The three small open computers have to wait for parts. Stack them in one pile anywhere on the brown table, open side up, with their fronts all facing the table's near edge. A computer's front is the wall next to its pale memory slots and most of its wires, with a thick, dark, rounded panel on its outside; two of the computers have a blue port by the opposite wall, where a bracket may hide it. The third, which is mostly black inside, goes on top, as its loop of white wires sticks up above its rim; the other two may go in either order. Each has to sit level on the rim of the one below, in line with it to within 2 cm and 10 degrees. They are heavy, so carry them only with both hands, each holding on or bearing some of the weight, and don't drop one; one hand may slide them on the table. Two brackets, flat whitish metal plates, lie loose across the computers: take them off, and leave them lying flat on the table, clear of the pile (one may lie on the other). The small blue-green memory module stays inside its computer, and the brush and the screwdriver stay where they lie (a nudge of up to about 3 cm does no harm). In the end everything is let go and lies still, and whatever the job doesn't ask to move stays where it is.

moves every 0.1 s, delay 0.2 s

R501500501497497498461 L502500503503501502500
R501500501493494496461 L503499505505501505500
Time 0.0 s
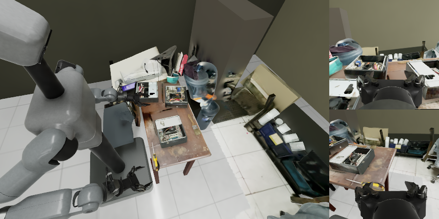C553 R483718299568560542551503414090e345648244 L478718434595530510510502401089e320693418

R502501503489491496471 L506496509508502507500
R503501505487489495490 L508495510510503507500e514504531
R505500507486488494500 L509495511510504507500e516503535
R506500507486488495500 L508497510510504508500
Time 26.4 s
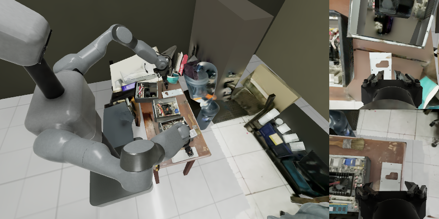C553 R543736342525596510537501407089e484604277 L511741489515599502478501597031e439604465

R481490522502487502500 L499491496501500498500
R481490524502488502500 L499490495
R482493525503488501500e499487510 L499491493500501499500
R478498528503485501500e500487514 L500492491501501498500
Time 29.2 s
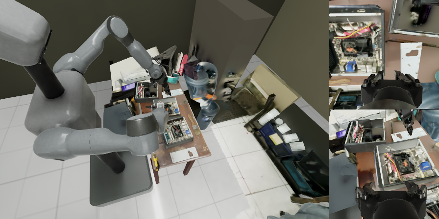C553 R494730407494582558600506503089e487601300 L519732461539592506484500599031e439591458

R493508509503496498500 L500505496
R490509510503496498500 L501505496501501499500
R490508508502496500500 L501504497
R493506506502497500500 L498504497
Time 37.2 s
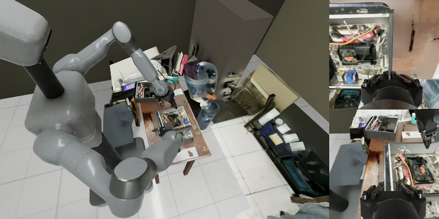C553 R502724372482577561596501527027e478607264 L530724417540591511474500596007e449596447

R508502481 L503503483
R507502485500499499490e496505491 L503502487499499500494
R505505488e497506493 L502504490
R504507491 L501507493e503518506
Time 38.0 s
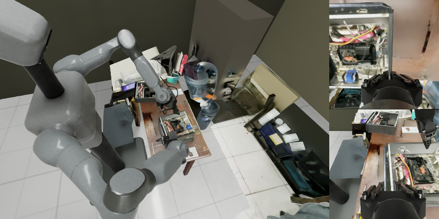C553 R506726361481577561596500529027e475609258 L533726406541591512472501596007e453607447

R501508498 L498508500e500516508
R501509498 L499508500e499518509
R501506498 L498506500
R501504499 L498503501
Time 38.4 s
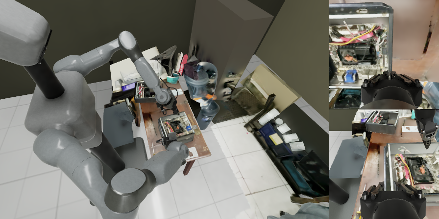C553 R506728360481577561596500529027e476610258 L533728406541591511472501596007e453610448

R502502499 L498501501
R501502499 L498501501
R501502499 L498501501
R501502499 L498501501
R501502499 L498501501
R501502499 L498501501
R501502499 L498501501
R501502499 L498501501
R501502499 L498501501
R501502499 L498501501
R501502499 L498501501
R501501499499499500524 L498500501500499501526
R501500499499499500524 L498499501500499501526
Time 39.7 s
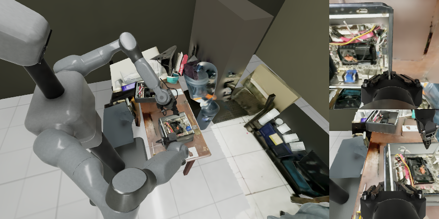C553 R506729360481577561596500529027e476610259 L533729406540591511472501596007e452611450

R499483500499499500519 L499482498499500500521
R494468500499499501505 L497467494499501501506e491490511
R490472509 L492471506e484493522
R485486515 L484488518499503501500
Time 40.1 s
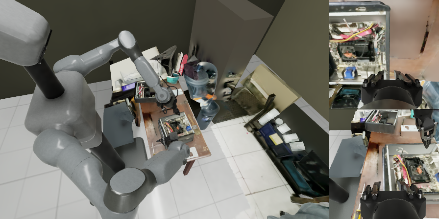C553 R507725360482578560596500528049e475608258 L533724408540591513470499595031e451610452

R478494517 L478498525499504502500
R478498518 L478501524499504501500
R477502519 L478506526499503501500
R476505519500499501500 L477509526499503502500
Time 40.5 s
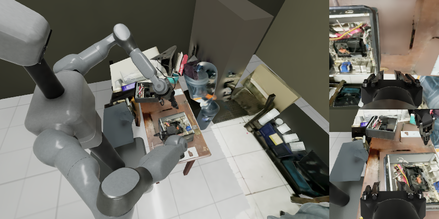C553 R504718365483577561596500527049e474605257 L529717417541591511473500596031e443606461

R480505512 L484507515500503502500
R480505512 L484506514500503502500e484505516
R480505516 L481507520499504501500e478507521
R475506519 L478508527498503502500
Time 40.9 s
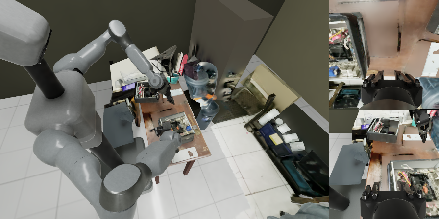C553 R499718371484577562596499527049e475605259 L523718428541591511476499597031e435605470

R480505512 L484507514499502502500
R480505511e505506505 L486505515499502501500
R479506515e506507507 L482507520499503501500
R475506519499499502500 L478508529499502502500
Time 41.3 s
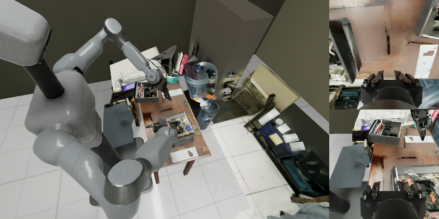C553 R494719377484577562596499527049e477605262 L517719438540591509479500598031e426607477

R480505512 L484506514499503502500
R480504512 L485506516e480508512
R479506515 L482507520499503501500e474510515
R474506518 L479508526499503501500
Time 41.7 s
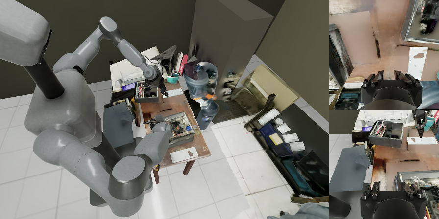C553 R490720383484577561597500526049e479606265 L512720449540591508482499598031e417607483

R479505511 L486506514499503501500
R480505511 L486506515
R479506515500499501500 L483506521499503502500
R474506518 L478508528499503502500
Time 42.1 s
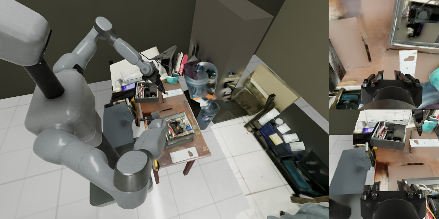C553 R485721389484577561597500526049e481607269 L506722459541591507485499599031e407610488

R478505511 L487505517
R479505512 L486505517499501501500
R479505515499499501500 L484505521499503501500
R474506517 L479508529499503502500
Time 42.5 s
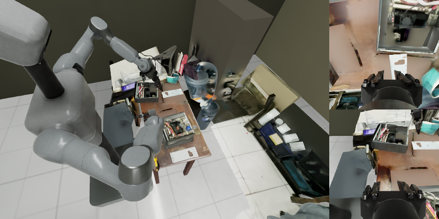C553 R480722394484577562597499525049e483608273 L501723469540592505488500599031e398611492

R479505511 L487505517
R479505511 L487505517
R478506515 L484505521499503500500
R473506518499499501500e507512517 L479508529499503501500e480500502
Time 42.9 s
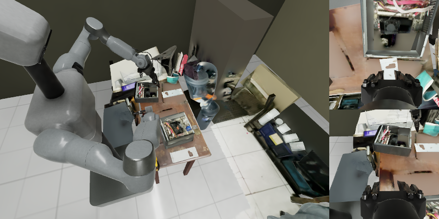C553 R476723400485577562597499525049e485609278 L495724479539592504492500600031e389613493

R478506511e505510511 L487505517e493494500
R478508510 L488504519
R480513512 L484506523499503501500
R478514514 L481508527
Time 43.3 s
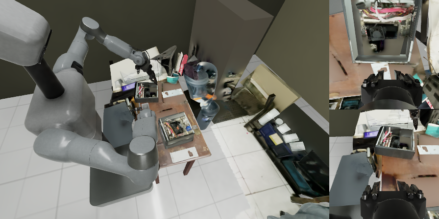C553 R471724406486577562597499524049e488612283 L490726489540592502495500600031e382613494

R481511510 L487506518499501501500
R485512505 L491509512e502494499
R489514502 L492512509500501501500e507491499
R489513502 L491513509
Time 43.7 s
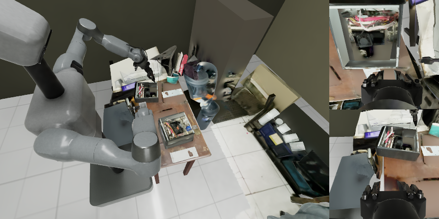C553 R467728411485577562597499524049e489616289 L485728499540592501497500600031e377615495

R490512501 L493510505499502501500
R490510501 L494509503
R491509500 L495508503
R491508500 L495508501e508493499
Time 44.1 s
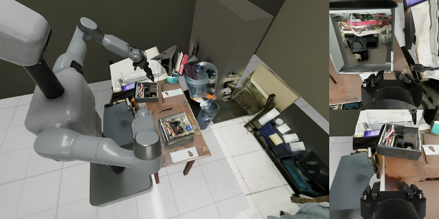C553 R466731412485577562597499524049e490618291 L483731503540592501499500600031e379613494

R491508500 L495507501e509492498
R491508500 L495506501
R491508499 L495506501
R491507499 L495507500500501502500
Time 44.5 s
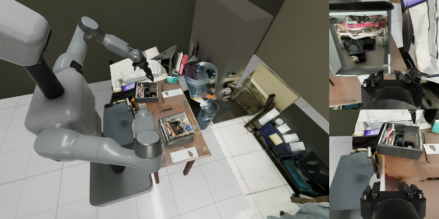C553 R465733412485577562597499524049e490619292 L482733505540592500499500600031e380612494

R491505499 L495507498
R492503499 L495506497
R492503499 L495505497
R492503499 L495505497
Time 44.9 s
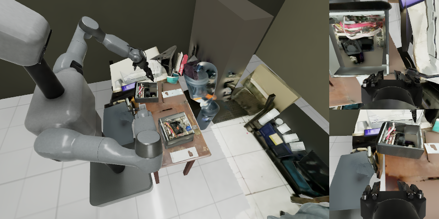C553 R465734412485577561597499524049e491620293 L482733506540592501499500600031e381612494

R494502499 L495505496
R496501499 L495505496
R497500500 L495505497
R498500500 L496504498
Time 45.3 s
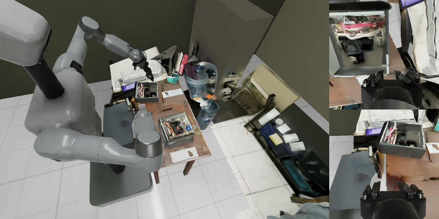C553 R464735412484578561597500525049e491621293 L482733506540592501499499600031e381612494

L496503498
L497502499
L497502499
hold
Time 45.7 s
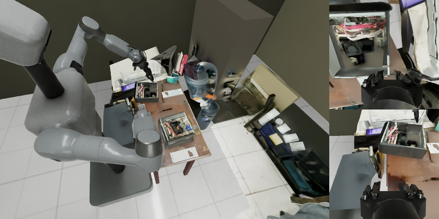C553 R463735412484578561597500525049e491621293 L481734506539592500500500600031e381612494

L503498500
L503498500
L504497501
L504497501
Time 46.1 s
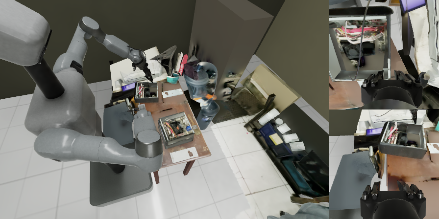C553 R463735412484578561597500525049e491621293 L479735505537593500499500600031e381612494

L503498500
L502499500
hold
hold
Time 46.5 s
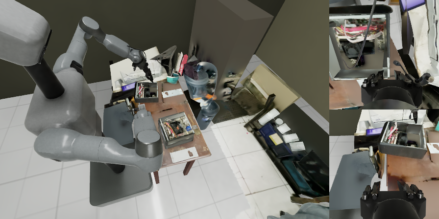C553 R463735412484578561597500525049e491621293 L480735506538592500499500600031e381612494

hold
hold
hold
hold
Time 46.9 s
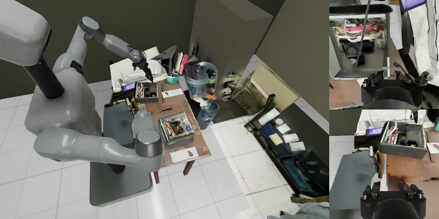C553 R463735412484578561597500525049e491621293 L480735506538592500499500600031e381612494

hold
L501500500500500502500
L502500500500500505500
L504500500499500508500
L505501500499500511500
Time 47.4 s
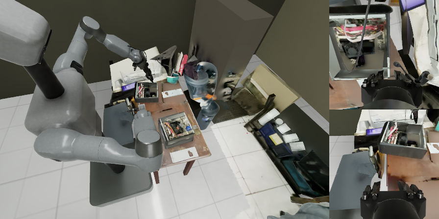C553 R463735412484578561597500525049e491621293 L480735505536593500499500600031e384611494

L506501502500500511500e546482488
L506501503501500511500e547482485
L500502505502500507500
L498502504
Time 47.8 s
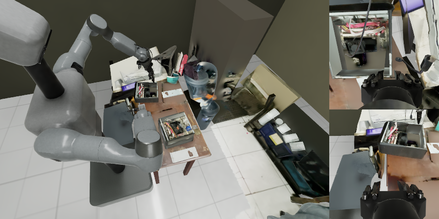C553 R463735412484578561597500525049e491621293 L483735504523597498500502600031e397606490

L496502502
L497502501
L497502501
L497502501
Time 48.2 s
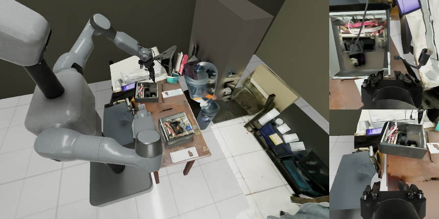C553 R463735412484578561597500525049e491621293 L484735505519598500500500600031e402604488

L498501501
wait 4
L499507500
L500513499
L501514498e515501495
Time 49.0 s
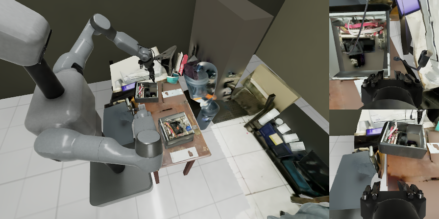C553 R463735412484578561597500525049e491621293 L483736506519598500499500600031e403604488

L503508498e516496493
L500506500
L499507500
L501507499
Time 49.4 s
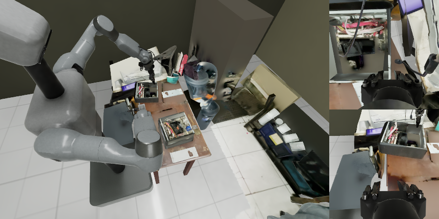C553 R463735412484578561597500525049e491621293 L483740505519598500499500600031e407605487

L503507499e512500495
L504506499e514499494
L501504500
L500502500
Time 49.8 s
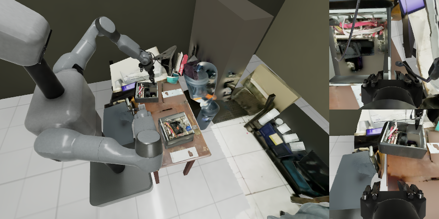C553 R463735412484578561597500525049e491621293 L483743505519598500499500600031e409605486

hold
L502499498
L502499498
L502499498
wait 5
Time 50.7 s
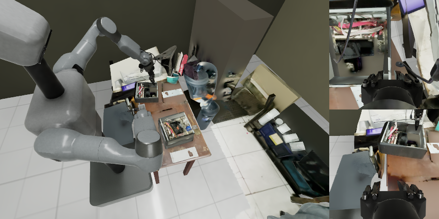C553 R463735412484578561597500525049e491621293 L483744505519598500499500600031e411605486

L500500500500500500469
L500500500500500500469
L500499500500500500480
L500499500499500500494
L500496500499500500494e505494496
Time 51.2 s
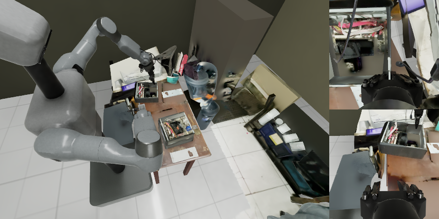C553 R463735412484578561597500525049e491621293 L483744505519598500499500600007e411605485

L500494502500500500494e505492495
L503494491501498500494
L506496480500495500494
L510497466499495499494
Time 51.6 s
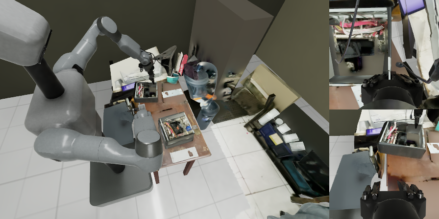C553 R463735412484578561597500525049e491621293 L482744505518598500499500600007e412603484

L512498460499495499494
L510497469499497499494
L510497469499497499494
L510498468500495499494e512495492
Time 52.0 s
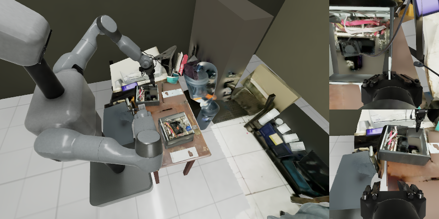C553 R463735412484578561597500525049e491621293 L484743494518598502491500600007e414602483

L512497469e512495492
L510498469499498500493
L510499469500495500493
L511498470499498499493
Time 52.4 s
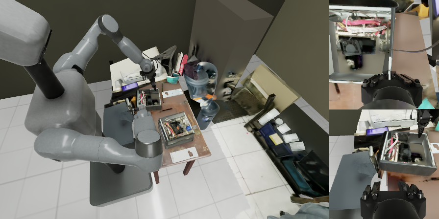C553 R463735412484578561597500525049e491621293 L486743483518598503485500599008e418600481

L510499469498498499493
L509499474500496499493
L511499471499497499493
L506500479
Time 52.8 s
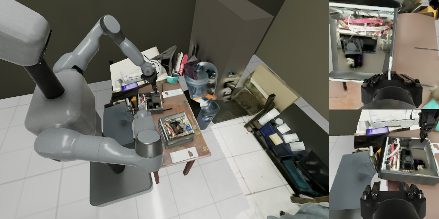C553 R463735412484578561597500525049e491621293 L489743473518598504479499598008e422600478

L505500485
L505500486500498500492
L506500483
L505500484e503504500
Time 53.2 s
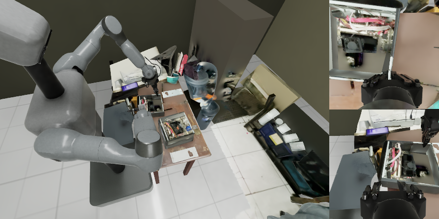C553 R463735412484578561597500525049e491621293 L491743467518598505476499597009e425600476

L504500488499499499492e501504501
L503500488
L503500489499499500492
L503500488
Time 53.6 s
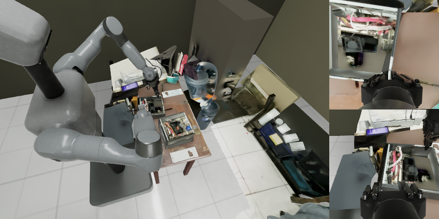C553 R463735412484578561597500525049e491621293 L493743462518598505475499597009e426600475

L504500489499499500492
L502500493
L502500495
L501500497
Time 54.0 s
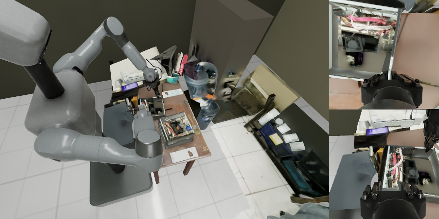C553 R463735412484578561597500525049e491621293 L494743460517598505473500596009e428601474

L501500497
L501500497
L501500497
L501500497
L501500497
L501500498
hold
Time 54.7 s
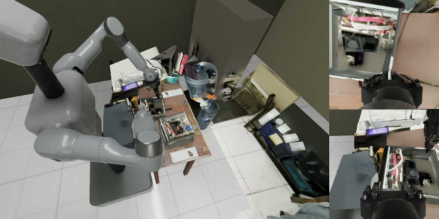C553 R463735412484578561597500525049e491621293 L494743459518598505473500596009e428601474

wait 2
R492502507500506500500 L500501499500503500524
R484504513500512500500 L501502499500505500524
R480502509501506502500 L499502502500503500519
R483506507501504502500 L498502505501506500505
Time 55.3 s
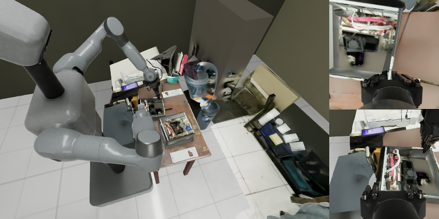C553 R463736414489578562598499518049e491622294 L494743458518598503476501597020e428601474

R491509509500507500500 L498503506502508500500
R486508507500504501500 L497503507502505501500
R491508504 L497503507501503501500
R498509502 L498502507501503501500
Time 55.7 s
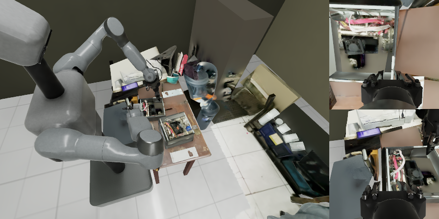C553 R458738417494577563600500509049e491628298 L495743457519598501484502599031e428601474

R500510501 L497502508502502501500
R500509500 L497502508502502501500
R501508499 L497502507
R501508500 L498502506
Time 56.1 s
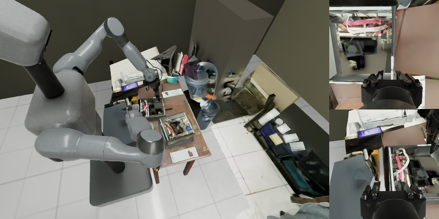C553 R456741418494577563600501509049e492631300 L495744457519598500488502599031e428601474

R500508500 L498502506502502500500
R500508500 L498502506
R500505500 L498501504
R500502500 L499500503
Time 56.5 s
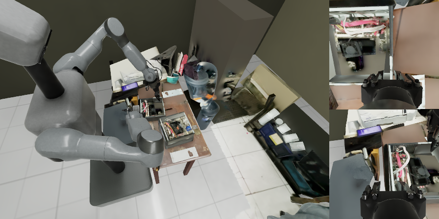C553 R456744418494577563600501509049e492633300 L495744457519598501490501600031e428601474

L499500502
Re500504497
Re500504497
hold
